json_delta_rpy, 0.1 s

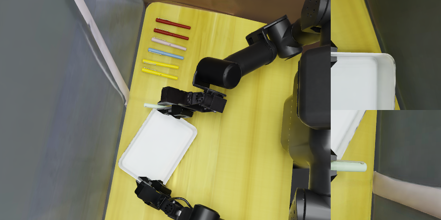R 391 -22 108, 67 4 -74, 6 -100 0, 13. L 425 239 37, 63 -33 -71, -43 -90 3, 5. Camera 351 188 1194, 3 -18 -98, -99 -15 0

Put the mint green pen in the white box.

{"right": {"position": {"x": -1.7, "y": 7.5, "z": 0.9}, "rotation": {"roll": 0.3, "pitch": 0.1, "yaw": 0.5}, "grip": 0.00}, "left": {"grip": 0.00}}
